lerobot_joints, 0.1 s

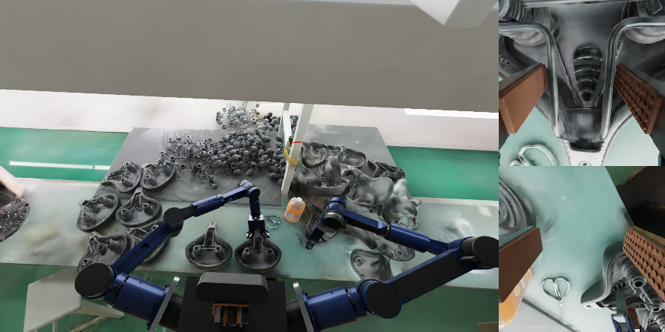R joints 12 8 -132 -66 -81 11, 273 -337 194, -11 8 -99, -80 59 14, 68. L joints -2 110 -23 56 -84 -53, 293 -88 85, -38 -13 -92, -4 99 -12, 59. Camera -78 -25 1224, 62 1 -79, 4 -100 3
{"right_j1.pos": 11.8, "right_j2.pos": 8.4, "right_j3.pos": -132.4, "right_j4.pos": -65.8, "right_j5.pos": -80.5, "right_j6.pos": 10.9, "right_grip.pos": 90, "left_j1.pos": -1.6, "left_j2.pos": 109.8, "left_j3.pos": -22.5, "left_j4.pos": 56.4, "left_j5.pos": -84.0, "left_j6.pos": -52.8, "left_grip.pos": 78}

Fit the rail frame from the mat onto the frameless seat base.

{"right_j1.pos": 11.8, "right_j2.pos": 8.4, "right_j3.pos": -132.4, "right_j4.pos": -65.8, "right_j5.pos": -80.5, "right_j6.pos": 10.9, "right_grip.pos": 92, "left_j1.pos": -1.8, "left_j2.pos": 109.6, "left_j3.pos": -22.6, "left_j4.pos": 56.2, "left_j5.pos": -84.3, "left_j6.pos": -52.9, "left_grip.pos": 84}
